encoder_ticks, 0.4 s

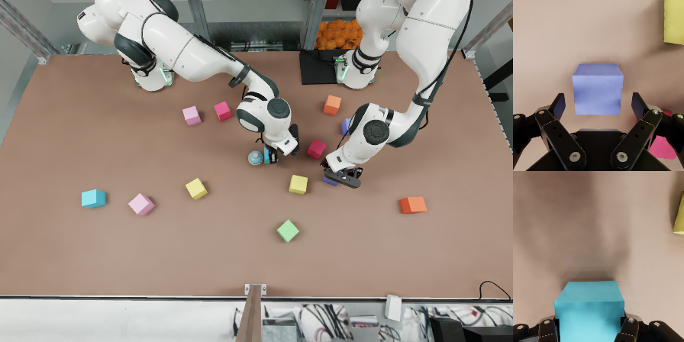R joints 39 55 21 -71 -21 123 -27, 441 79 39, -1 -1 -100, 100 1 -1, 56. L joints -10 23 -9 -124 8 147 -1, 536 344 59, 0 0 -100, -41 -91 0, 88. Camera 830 28 935, -33 -2 -94, 0 100 -2
2497,2678,2285,1236,1813,3448,1740,56,1934,2310,1940,638,2138,3715,2038,88

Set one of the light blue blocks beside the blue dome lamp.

2500,2684,2284,1236,1808,3459,1744,16,1931,2345,1948,643,2150,3745,2030,88
